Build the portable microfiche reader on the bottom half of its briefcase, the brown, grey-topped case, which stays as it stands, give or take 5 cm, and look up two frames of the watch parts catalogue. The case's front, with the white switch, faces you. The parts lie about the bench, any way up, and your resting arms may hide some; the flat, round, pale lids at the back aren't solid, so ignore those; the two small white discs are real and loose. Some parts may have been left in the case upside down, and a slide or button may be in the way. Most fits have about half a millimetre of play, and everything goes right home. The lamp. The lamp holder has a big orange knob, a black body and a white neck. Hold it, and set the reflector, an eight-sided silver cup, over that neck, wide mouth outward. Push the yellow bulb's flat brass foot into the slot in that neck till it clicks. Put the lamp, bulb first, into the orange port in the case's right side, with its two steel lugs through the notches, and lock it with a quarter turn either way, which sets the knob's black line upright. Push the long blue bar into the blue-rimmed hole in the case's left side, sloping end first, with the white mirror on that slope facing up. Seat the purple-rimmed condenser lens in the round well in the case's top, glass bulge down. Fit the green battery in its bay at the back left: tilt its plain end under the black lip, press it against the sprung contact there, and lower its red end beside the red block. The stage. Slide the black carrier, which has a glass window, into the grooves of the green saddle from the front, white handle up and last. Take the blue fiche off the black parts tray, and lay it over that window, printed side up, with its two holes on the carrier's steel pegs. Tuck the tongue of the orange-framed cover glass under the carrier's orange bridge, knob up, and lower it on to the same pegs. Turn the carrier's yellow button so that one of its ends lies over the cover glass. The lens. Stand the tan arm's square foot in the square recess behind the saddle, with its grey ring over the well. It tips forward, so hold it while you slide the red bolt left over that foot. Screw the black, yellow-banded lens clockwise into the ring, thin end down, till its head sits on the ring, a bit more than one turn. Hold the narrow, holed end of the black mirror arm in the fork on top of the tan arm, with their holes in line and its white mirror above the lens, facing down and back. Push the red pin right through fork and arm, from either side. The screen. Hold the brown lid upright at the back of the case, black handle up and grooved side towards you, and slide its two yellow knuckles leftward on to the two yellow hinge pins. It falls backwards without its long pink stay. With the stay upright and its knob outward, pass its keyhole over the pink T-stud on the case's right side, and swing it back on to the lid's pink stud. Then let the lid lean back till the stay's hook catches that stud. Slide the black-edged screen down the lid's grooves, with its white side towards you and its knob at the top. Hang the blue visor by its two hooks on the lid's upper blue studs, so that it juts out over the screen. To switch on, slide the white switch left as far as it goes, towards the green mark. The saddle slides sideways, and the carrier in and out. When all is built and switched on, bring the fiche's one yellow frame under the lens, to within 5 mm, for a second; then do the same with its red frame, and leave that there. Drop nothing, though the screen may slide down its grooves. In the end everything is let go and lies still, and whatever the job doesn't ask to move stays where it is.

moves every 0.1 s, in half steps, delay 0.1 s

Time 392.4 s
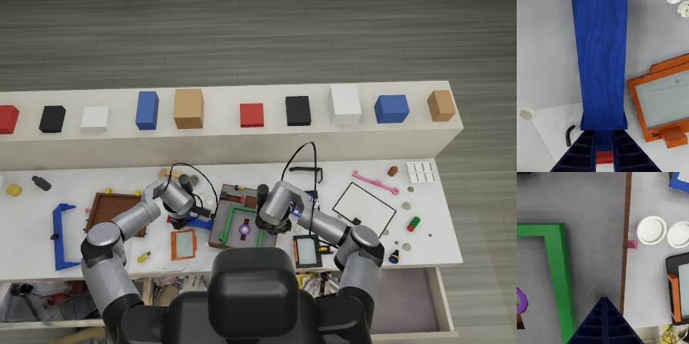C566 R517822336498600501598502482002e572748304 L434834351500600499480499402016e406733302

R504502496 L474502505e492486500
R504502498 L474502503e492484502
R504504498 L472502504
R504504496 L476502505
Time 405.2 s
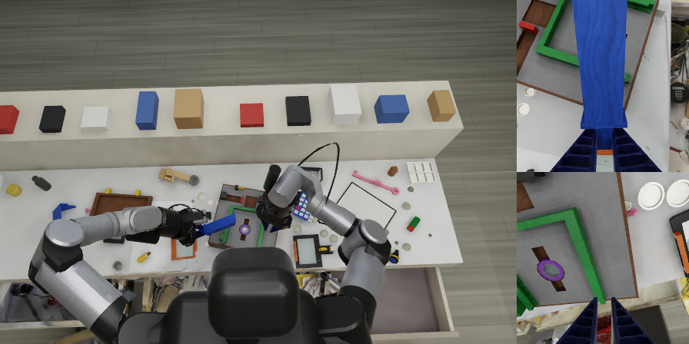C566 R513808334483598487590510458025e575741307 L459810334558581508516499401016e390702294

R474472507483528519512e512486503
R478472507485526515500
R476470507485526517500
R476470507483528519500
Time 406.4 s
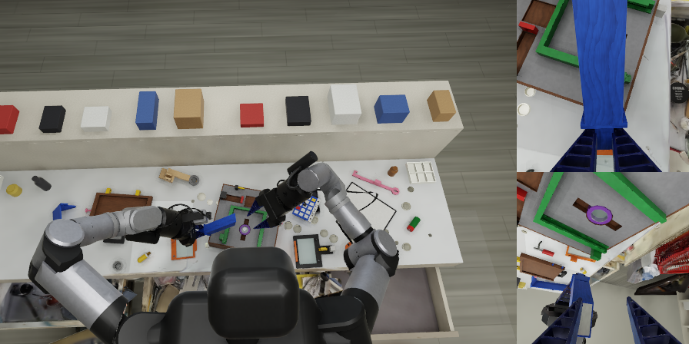C566 R498791337437574478543510411046e581745301 L459810334558581508516499401016e390702294

R476468507485526519500
R472470504485526519500
R468474502485526519500
R470488498489516511500
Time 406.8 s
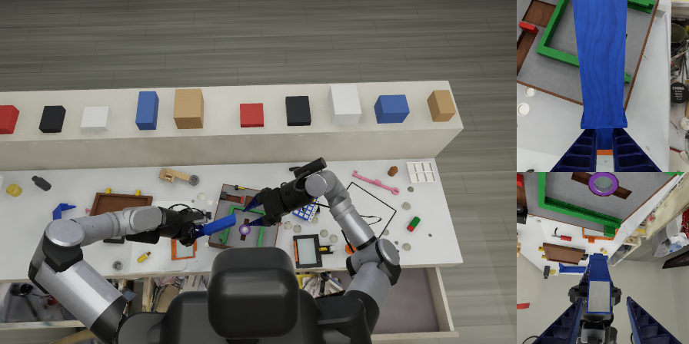C566 R492786338424563484523503403046e583749296 L459810334558581508516499401016e390702294

R476500497496506506500
R480504499
R484504497
R486502499500502502500
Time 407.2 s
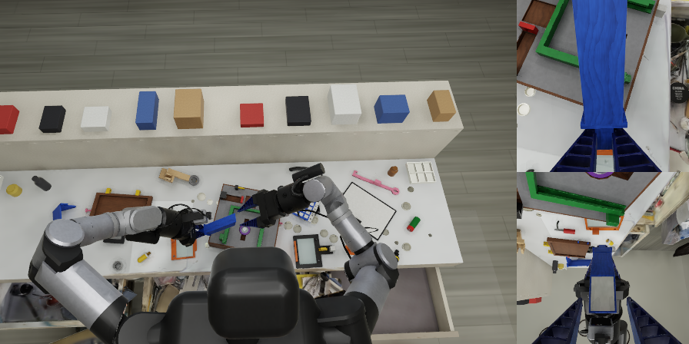C566 R488786338420559486518500402046e582752294 L459810334558581508516499401016e390702294

R486502499
R486504497498502502500
R484502499
R490500499
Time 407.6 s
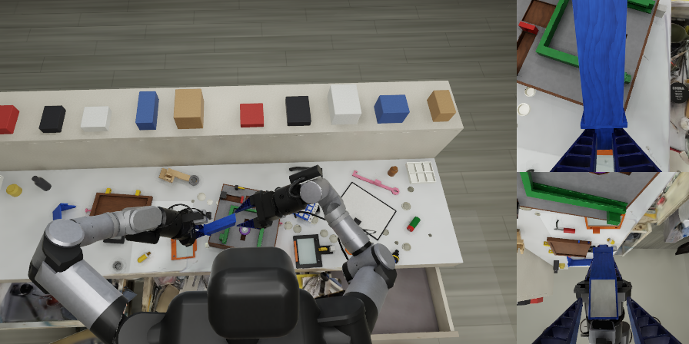C566 R485787337420558486517500401046e581753294 L459810334558581508516499401016e390702294

R496498500
R498496502
R498496502
R498496502
R498496502
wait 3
R494504500
R486508499
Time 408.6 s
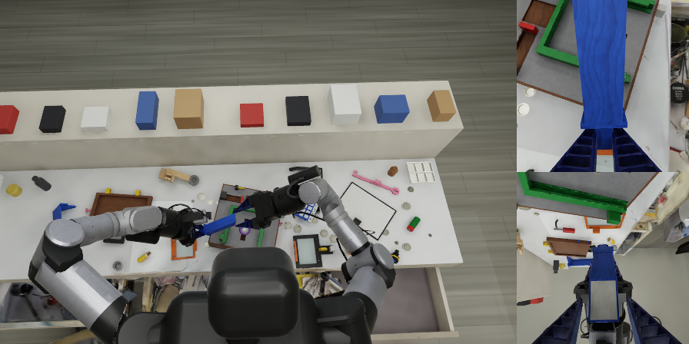C566 R484787337420558486516500401046e580754294 L459810334558581508516499401016e390702294

R484512497
R486512497
R490510497498502500500
R490510497
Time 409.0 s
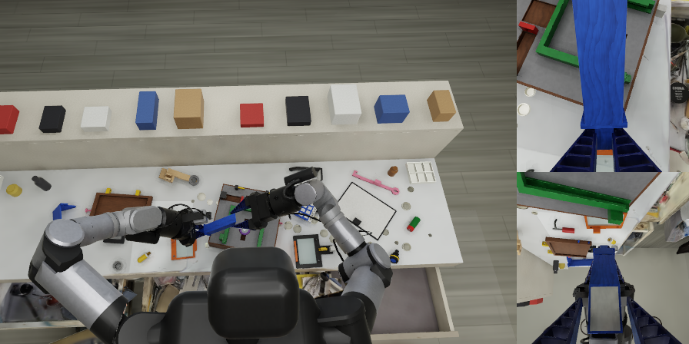C566 R481789337419558487516500401046e578755294 L459810334558581508516499401016e390702294

R488512495
R484514495
R488512497
R490512497
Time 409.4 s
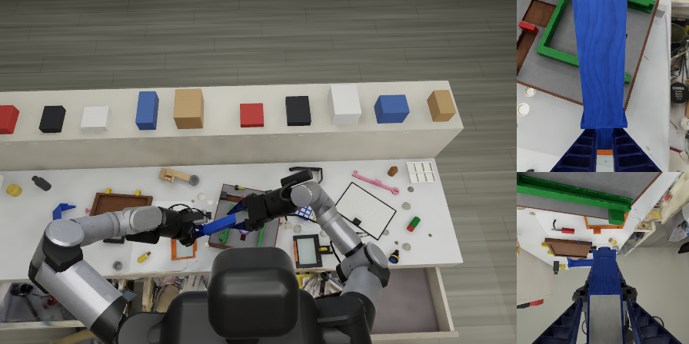C566 R479791337419558487515499401046e577756294 L459810334558581508516499401016e390702294

R488512497
R488510497
R494506498
R494506500
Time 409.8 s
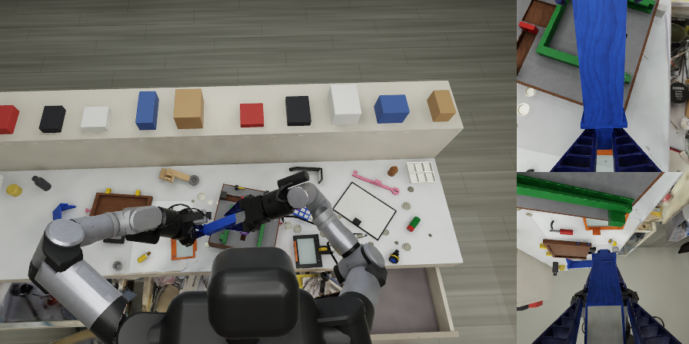C566 R476792336419558487515499401046e575756294 L459810334558581508516499401016e390702294

R490510497
R490510497
R494508498
R498504500500500500460
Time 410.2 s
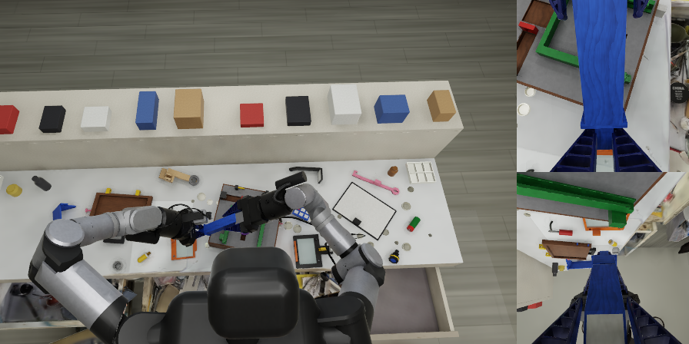C566 R475794336419558487515499401046e574757294 L459810334558581508516499401016e390702294

R500502500500500500460
R500502500500500500468
R500502500500500500471
R500502500500500500471
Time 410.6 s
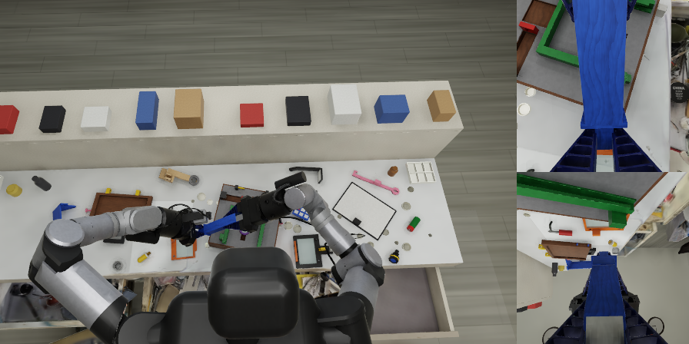C566 R475794336419557487516499401030e574757294 L459810334558581508516499401016e390702294

R500502500500500500471
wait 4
L500500500500500500516
L500500500500500500516
L500500500500500500512
hold
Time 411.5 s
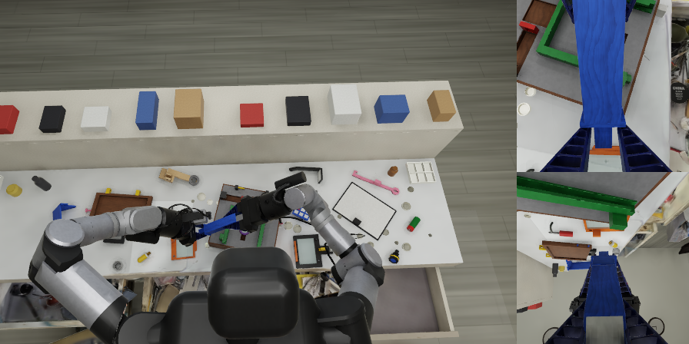C566 R475794336419558487515499401030e573757294 L459810334558581509516499401029e390702294

hold
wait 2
L488484497
L476468497
L470460500
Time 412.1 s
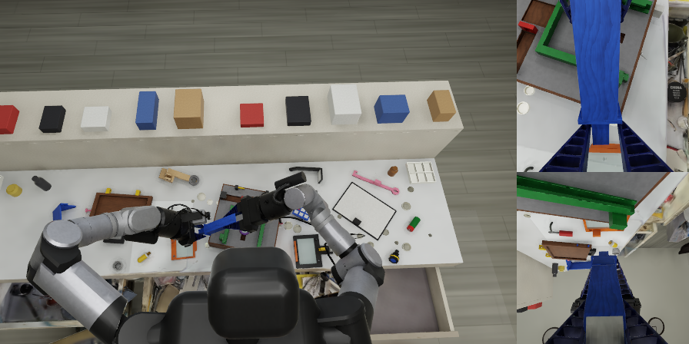C566 R475794336419558487515499401030e573757294 L457808333558581508516498401030e389701293

L474458499
L486474501e481498475
L496492502e489508487
hold
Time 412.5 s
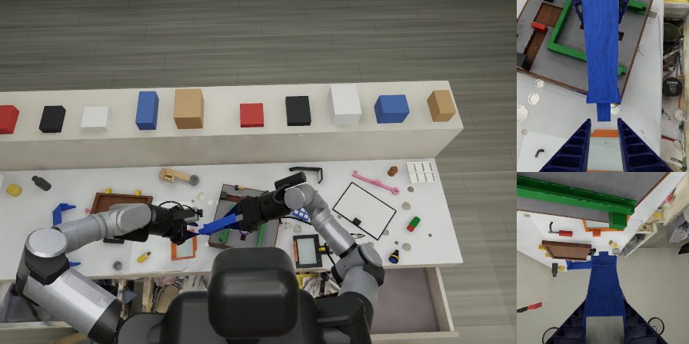C566 R475794336419558487516499401030e573757294 L453802333558581508516499401030e386698288

hold
R500500500536474506490
R500500500574450510490
R500498504581444513490
